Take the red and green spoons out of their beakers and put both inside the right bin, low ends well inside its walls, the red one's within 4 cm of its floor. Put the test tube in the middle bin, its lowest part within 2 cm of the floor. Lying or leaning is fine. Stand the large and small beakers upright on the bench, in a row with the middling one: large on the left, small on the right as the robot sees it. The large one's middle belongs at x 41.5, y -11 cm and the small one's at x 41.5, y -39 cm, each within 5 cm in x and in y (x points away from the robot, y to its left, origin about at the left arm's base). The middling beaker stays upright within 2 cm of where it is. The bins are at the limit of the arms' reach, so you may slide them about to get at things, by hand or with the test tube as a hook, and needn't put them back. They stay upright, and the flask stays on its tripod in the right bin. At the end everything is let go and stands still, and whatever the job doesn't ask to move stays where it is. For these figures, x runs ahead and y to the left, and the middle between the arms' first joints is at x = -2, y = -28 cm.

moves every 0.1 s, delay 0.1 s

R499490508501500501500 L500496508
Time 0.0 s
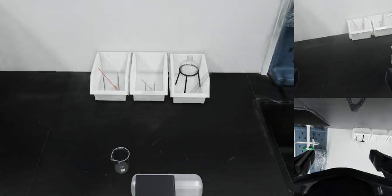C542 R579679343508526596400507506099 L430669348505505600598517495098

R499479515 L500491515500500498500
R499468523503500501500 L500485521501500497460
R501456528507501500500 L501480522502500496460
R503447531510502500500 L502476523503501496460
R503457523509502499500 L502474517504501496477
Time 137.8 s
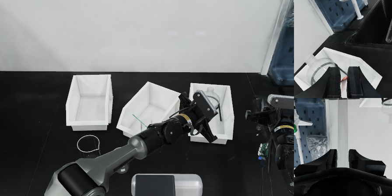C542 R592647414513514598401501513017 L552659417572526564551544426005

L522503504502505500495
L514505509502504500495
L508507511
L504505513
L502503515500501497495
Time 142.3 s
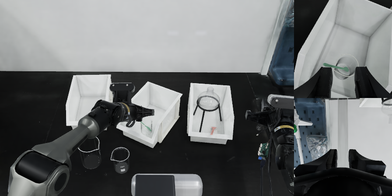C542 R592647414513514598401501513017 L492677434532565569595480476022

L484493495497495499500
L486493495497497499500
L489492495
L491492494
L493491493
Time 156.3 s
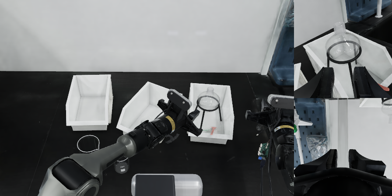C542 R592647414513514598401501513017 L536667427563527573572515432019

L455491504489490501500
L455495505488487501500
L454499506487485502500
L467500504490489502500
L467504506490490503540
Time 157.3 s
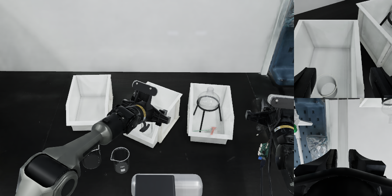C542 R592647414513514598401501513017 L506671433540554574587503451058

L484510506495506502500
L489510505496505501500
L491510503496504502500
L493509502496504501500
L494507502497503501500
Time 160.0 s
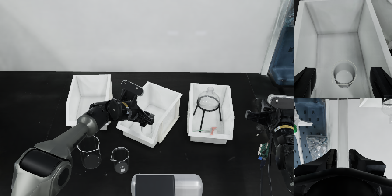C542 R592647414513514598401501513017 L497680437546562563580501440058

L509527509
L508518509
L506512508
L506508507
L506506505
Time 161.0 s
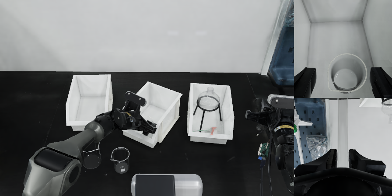C542 R592647414513514598401501513017 L499695441546563562580499441058

L506502502
L506499501
L505497500
L505495500
L505495499
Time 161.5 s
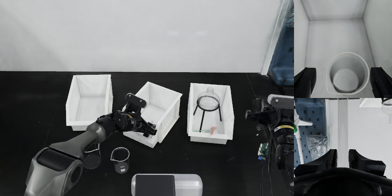C542 R592647414513514598401501513017 L500697441546563562580499441058

L505495499
L504495499
L504495499
L504495499
L504495499
L504495499
L504495499
L504495499
L504495499
L504496499
L503496500
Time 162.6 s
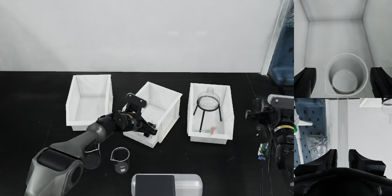C542 R592647414513514598401501513017 L500697441547563562580499440058

L502496500
L501496500
L501497500
L501496500
L501497500
L501497500
L501497500
L501496500
L501497500
L501497500
L501497500
L501497500
L501497500501501499494
L501497500501501499494
L501497500501500499489
L500498500500500499489
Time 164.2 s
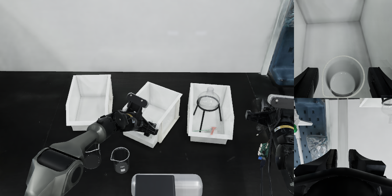C542 R592647414513514598401501513017 L501696441548562562580499439053

L499499500499500500489
L499499499499500500489
L499499499499500500494
L500500499499500500494
L498489497500500500494
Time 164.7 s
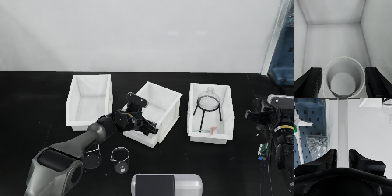C542 R592647414513514598401501513017 L501696442548561563580499440045

L496478496500500500505
L494469492
L493462489
L489457482
L485457476
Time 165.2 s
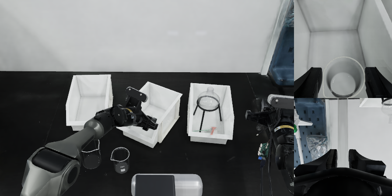C542 R592647414513514598401501513017 L501687440548561563580499440045

L484464476
L484471480
L489485487
L493497493497499501500
L495504496497499501500
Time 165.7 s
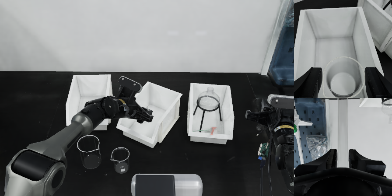C542 R592647414513514598401501513017 L497672433549560564580499439045

L496506497497500501500
L496504498
L497504498
L496503499
L497503499
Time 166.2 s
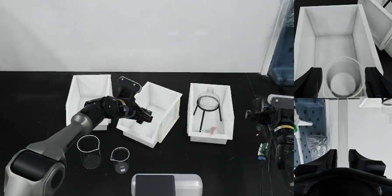C542 R592647414513514598401501513017 L496673433548561563580499440045

L497503499
L497503499
L497503499
L497503499
L497503499
L497503499
L497503499
L498502499
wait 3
L494500488499500501490
L488500476
L500499469500501501490
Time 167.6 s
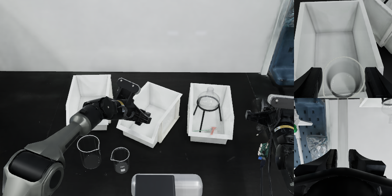C542 R592647414513514598401501513017 L495674430548563561580498440045

L515495469501502500490
L521494475
L533496479502502499490
L537498483502503500490
L541498486502503500490
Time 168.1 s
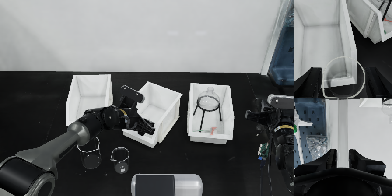C542 R592647414513514598401501513017 L500671418549563560578499437045

L531499492
L532497493502502500490
L536499493502502500490
L541499491502503501490
L534501492502503501490
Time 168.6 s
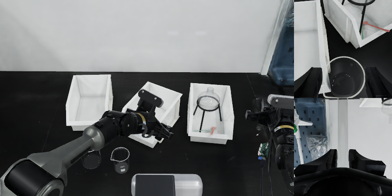C542 R592647414513514598401501513017 L513670412551563559575500434045

L534508491501503501490
L535513491501503501490
L533514493
L527524495
L520533498503502500490
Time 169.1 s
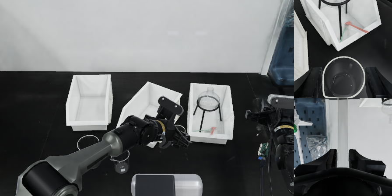C542 R592647414513514598401501513017 L526673407553564556573501431045

L513526501503501499490
L508531503503501499490
L507535503
L506528503503501499490
L506528502
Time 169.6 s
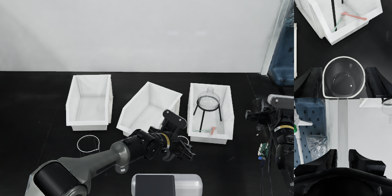C542 R592647414513514598401501513017 L528686407553564556572501431045

L506527501
L507524502503501499490
L506522501503501499490
L506514501
L505506501503501499490
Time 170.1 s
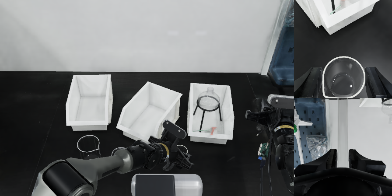C542 R592647414513514598401501513017 L528696407552564556572501431045

L505502501502501499525
L505500500502501499525
L505501500502501499516
L505501500503502500500
L505501501503502500500
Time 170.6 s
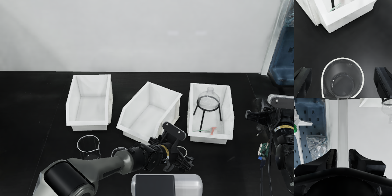C542 R592647414513514598401501513017 L529697407553564556572501431068

L505500501
L505501501
L503490499
L501480497
L499467496
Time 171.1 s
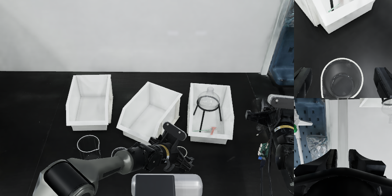C542 R592647414513514598401501513017 L529696406553564556572501430068

L498457495
L500466497
L500464499502500500500
L500462499
L499461499
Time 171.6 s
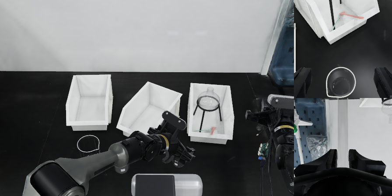C542 R592647414513514598401501513017 L528682405553563556572501430068

R492498499501499501490 L498456499
R484496498501497501490 L496455498502499500500
R480495497502496501490 L495457498
R468493495503493502490 L487461500502497499491
R460490493503492502490 L479466501503496499491
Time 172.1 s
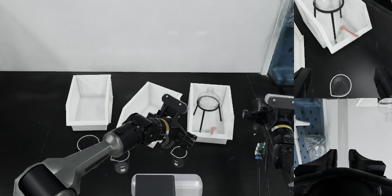C542 R588647414510513599401500510017 L527665404553563556572501431066

R461491493503492502490 L476473503503495499495
R460491493503492502490 L468482505504493499500
R458491492503492502490 L463492505504492499500
R457491492503491502490 L461498506504492499500
R457491493503491502490 L460499509506492497500
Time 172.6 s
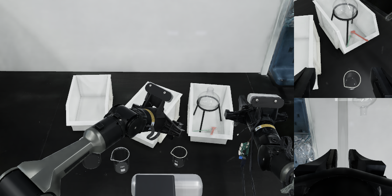C542 R572643412499509600400496499017 L515655403550561562578500437060

R457491494503491503490 L459500510507491497500
R457490495503491503490 L460501510507491497500
R456490498504491503490 L460503510507491497500
R456490502504491503490 L460503509507491498500
R456492505504492502490 L461503509507492498500
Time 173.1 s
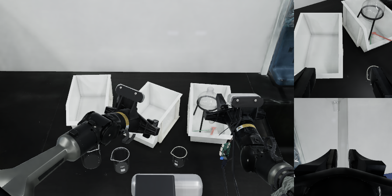C542 R554640411486505599401492487017 L497654405544555571585500448060

R457496509503492502490 L460503509507492498500
R456497512503492502490 L460504510508492498500
R458498513502492502490 L461504510507492498500
R458499515502492503490 L461504509507493499500
R458499517502492503490 L460504509507493499500
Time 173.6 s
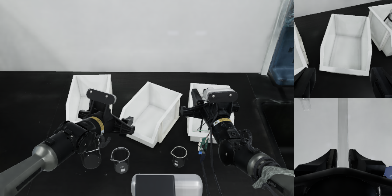C542 R538639417476502597403490476017 L478654407535548580592500460060

R459498517503493503490 L462505509507494499500
R461497515503493503490 L465505509506494499500
R466495511503493502490 L470505509505494500500
R472494508503494502490 L476505508505495500500
R476492506503495502490 L481505508504496500500
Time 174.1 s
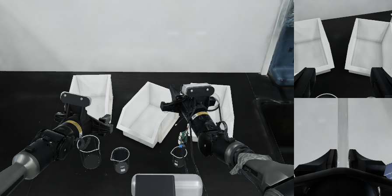C542 R523642425468501595406487468017 L462654408527542587595500470060

R482491503503496502490 L487506508504498500500
R485490501503496502490 L489506508503498500500
R486489499503497501490 L491506508503499500500
R487487499503497501490 L493506508502499500500
R488487498503497501490 L494506508502499501500
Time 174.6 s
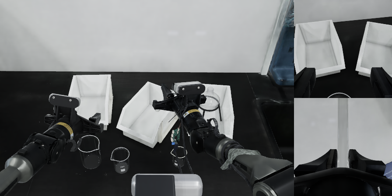C542 R518644429465500594407486465017 L456654408522539589597500476060

R489488499503497501490 L494506507
R489489499503497501490 L494506507502499501500
R490488498503497501490 L496506507
R493487495503498501490 L500506507
R495486494503498501490 L502506507
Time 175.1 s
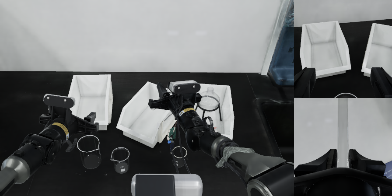C542 R515645431464499593408486464017 L452653409520538590598500478060

R496486494503498501490 L503507507
R496486494503498501490 L503507507
R496486494503498501490 L503507507
R497485494503499501490 L503507507
R497485494503499501490 L503507507
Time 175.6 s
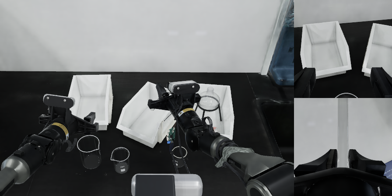C542 R514645431463499593408485463017 L452653409520538590598500478060

R497485494503499501490 L503507507
R497485494503499501490 L502507506
R497485494503499501490 L502509506
R498485494503499501490 L502509506
R498485494503499501490 L502509506
R498485494503499501490 L502509506
R492497496503497499490 L502509506
R487508497504496498490 L502509506
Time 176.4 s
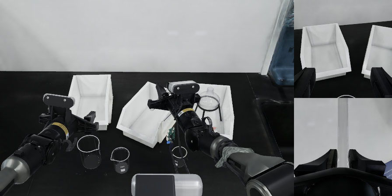C542 R514645431463499593408485463017 L452653409520536591598500478060

R482519498504495497490 L502507505
R479526497504494496490 L501504503
R483518495503494497490
R483519495504494497490
R482520496504494497490
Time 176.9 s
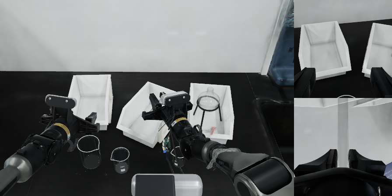C542 R509658432458500591409491458017 L453655410521537591597500478060

R486512495504495498490
R490509494503496499490
R493504493503496500490
R497504492503497501490
R500506491503498501490
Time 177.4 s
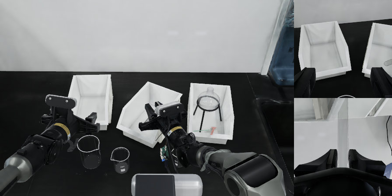C542 R505668433454501589411495455017 L453655410521537591597501478060

R500500491503498502521
R499492493502498502521
R499486494502498502517
R499485494502499502500
R499485495
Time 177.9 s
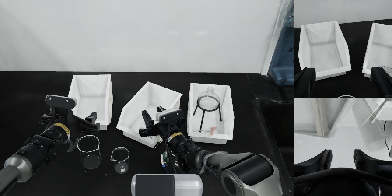C542 R505673431453501588412495453037 L453655410521537591597501478060

R500485495
R500485495
R504480487
R509476480
R513468474501499501500
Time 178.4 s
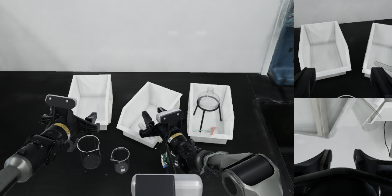C542 R506673430453502588412495453038 L453655410521537591597501478060

R515460471500499501500
R516455469498499501500
R517456469495499500500
R515463472495500500500
R513469476495500499500
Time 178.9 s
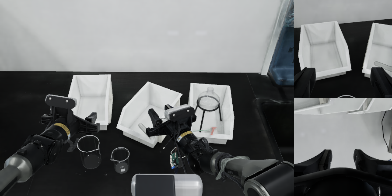C542 R511659420453504588412493453038 L453655410521537591597501478060

R509482484497500499500
R506491490
R504497494
R503498496
R503497496
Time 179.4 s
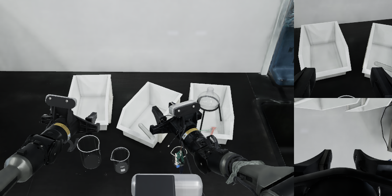C542 R513654416453506588412493453038 L453655410521537591597501478060

R503496496
R502496496
R502496496
R502496496
R502496496
R502496496
R502496496
R502497496
R501498497
hold
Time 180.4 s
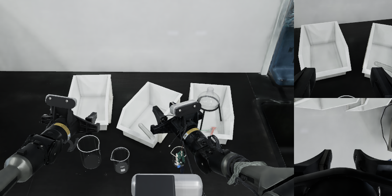C542 R513653415453507588412493453038 L453655410521537591597501478060

hold
hold
R506490497
R511479495500501499500
R525467495501504499500
R535460496502507498500
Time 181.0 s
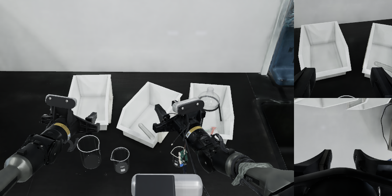C542 R516649414454507588411493454038 L453655410521537591597501478060

R542469500502509498500
R544482504501510497500
R544492507500510497500
R544501508499511498500
R544505509499511498500
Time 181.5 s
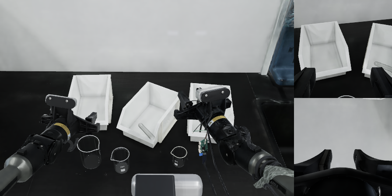C542 R533637414465505594406496465038 L453655410521537591597501478060

R544506510500511498500
R544506510500511498500
R544505510500511498500
R544503510500511498500
R542502509500510498500
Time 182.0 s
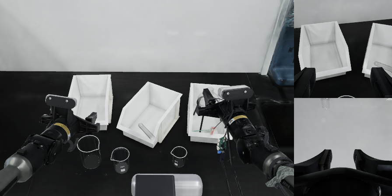C542 R552639416480507598402498480038 L453655410521537591597501478060

R537502508500509499500
R530504507500507499500
R524504507500506499500
R518504506500505499500
R514504506500504498500
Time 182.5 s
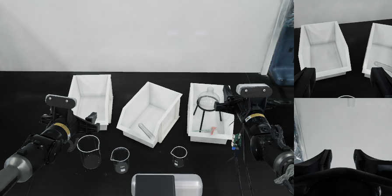C542 R565638418491506599400499491038 L453655410521537591597501478060

R512504506500503499500
R511504506
R510504506500503499500
R510504506
R509504506500502499500
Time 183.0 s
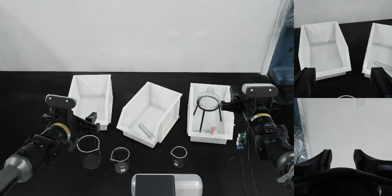C542 R570638418495506600400500495038 L453655410521537591597501478060

R508504506
R504504506
R502504506
R500504506
R500504506
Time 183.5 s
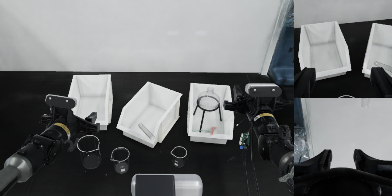C542 R573638419497506600400501497038 L453655410521537591597501478060

R500504506
R500503505
R500503505
R500503505
R500503505
R500503505
R500502505
R500500503
R500498502
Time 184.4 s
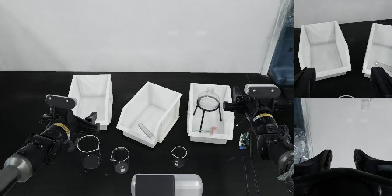C542 R573640420497507600400501497038 L453655410521537591597501478060

R500497501
R500497501
R500498501
hold
hold
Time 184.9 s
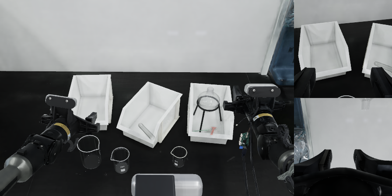C542 R573640420497507600400501497038 L453655410521537591597501478060

hold
hold
hold
hold
hold
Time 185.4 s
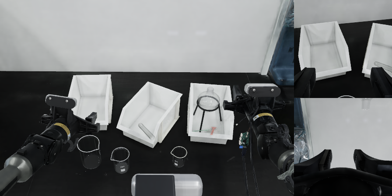C542 R573639420497507600400501497038 L453655410521537591597501478060

hold
hold
hold
hold
hold
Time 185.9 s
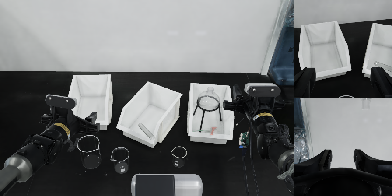C542 R573639420497506600400501497038 L453655410521537591597501478060

done
